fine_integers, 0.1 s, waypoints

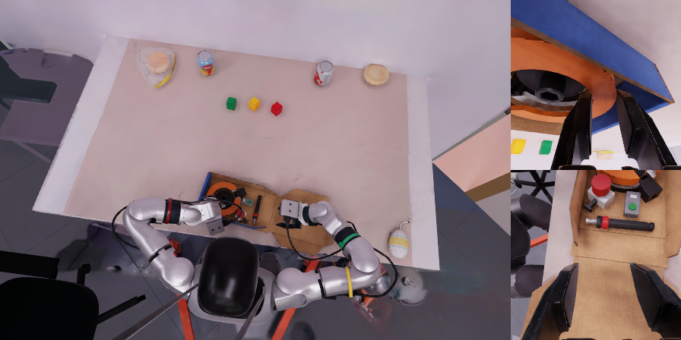R 228 -113 65, 1 71 -71, 100 -2 -1, 50. L 254 127 38, 33 16 -93, -42 91 1, 21. Camera 2 -39 1057, 36 2 -93, 10 -99 2
22751,-11281,6520,-17864,-17351,-7283,5001,25385,12740,3761,-5983,27085,1213,2142

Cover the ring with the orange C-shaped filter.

22793,-11380,6531,-17783,-17480,-7287,4982,25462,12791,3397,-6274,26989,1243,0
